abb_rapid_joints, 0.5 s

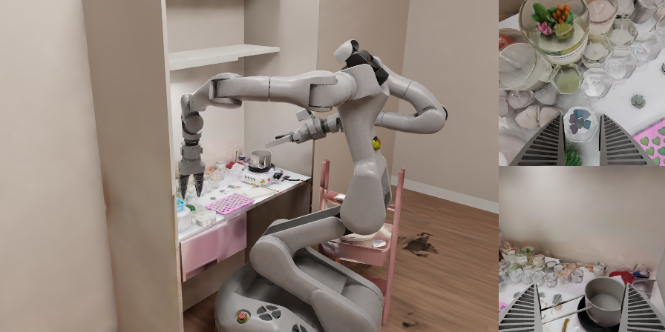R joints -143 4 8 -166 6 -25 6, 353 -262 205, 92 -1 -38, -2 -100 -2, 119. L joints -23 19 115 -66 -98 58 -4, 589 57 47, 13 -14 -98, -74 -68 0, 53. Camera -301 1666 836, 35 -87 -34, -93 -37 0
T_ROB_R: MoveAbsJ [-142.6,4.4,8.3,-165.6,5.7,-25.4,6.1], vmax, fine, tool0;
T_ROB_R: g_MoveTo 119.0;
T_ROB_L: MoveAbsJ [-22.6,18.6,114.8,-65.9,-97.7,58.0,-4.5], vmax, fine, tool0;
T_ROB_L: g_MoveTo 52.5;

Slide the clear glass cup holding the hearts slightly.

T_ROB_L: MoveAbsJ [-22.2,18.2,113.8,-66.9,-100.6,58.9,-0.7], vmax, fine, tool0;
T_ROB_L: g_MoveTo 41.2;
